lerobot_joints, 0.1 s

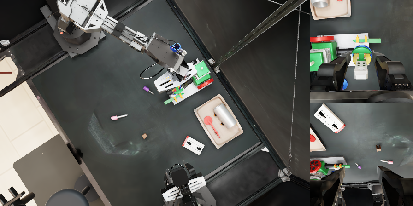R joints -4 -52 52 -7 55 8, 43 -246 195, 11 56 -82, -99 17 -2, 58. L joints 26 21 -18 -5 76 -145, 210 -7 178, -2 -25 -97, -99 10 -1, 40. Camera 92 -31 1059, 2 3 -100, 84 -55 0
{"right_j1.pos": -3.6, "right_j2.pos": -51.8, "right_j3.pos": 52.4, "right_j4.pos": -7.1, "right_j5.pos": 55.1, "right_j6.pos": 7.6, "right_grip.pos": 86, "left_j1.pos": 26.2, "left_j2.pos": 21.5, "left_j3.pos": -18.2, "left_j4.pos": -5.2, "left_j5.pos": 75.8, "left_j6.pos": -144.9, "left_grip.pos": 59}

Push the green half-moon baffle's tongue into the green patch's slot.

{"right_j1.pos": -3.6, "right_j2.pos": -51.8, "right_j3.pos": 52.4, "right_j4.pos": -7.1, "right_j5.pos": 55.1, "right_j6.pos": 7.6, "right_grip.pos": 85, "left_j1.pos": 26.8, "left_j2.pos": 19.8, "left_j3.pos": -15.2, "left_j4.pos": -5.1, "left_j5.pos": 75.0, "left_j6.pos": -144.4, "left_grip.pos": 0}
